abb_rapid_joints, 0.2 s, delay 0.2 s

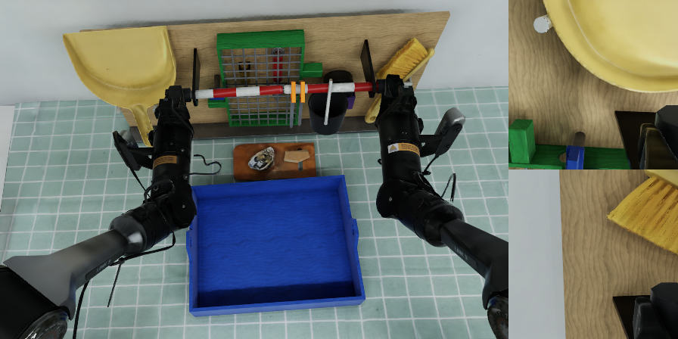R joints 20 97 -48 35 -46 66, 471 -222 241, 99 -6 -8, -8 0 -100, 24. L joints -35 99 -52 -49 -50 -57, 461 149 242, 100 3 -8, 8 0 100, 24. Camera 12 -9 858, 45 3 -89, 0 -100 -4
T_ROB_R: MoveAbsJ [19.8,96.9,-47.6,35.2,-46.0,66.0], vmax, fine, tool0;
T_ROB_R: g_MoveTo 23.9;
T_ROB_L: MoveAbsJ [-35.2,99.2,-52.3,-49.3,-49.5,-56.9], vmax, fine, tool0;
T_ROB_L: g_MoveTo 23.7;

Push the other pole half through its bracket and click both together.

T_ROB_R: MoveAbsJ [20.7,96.8,-47.8,34.5,-45.1,65.7], vmax, fine, tool0;
T_ROB_R: g_MoveTo 0.0;
T_ROB_L: MoveAbsJ [-36.0,99.4,-52.6,-48.8,-48.7,-56.4], vmax, fine, tool0;
T_ROB_L: g_MoveTo 0.5;
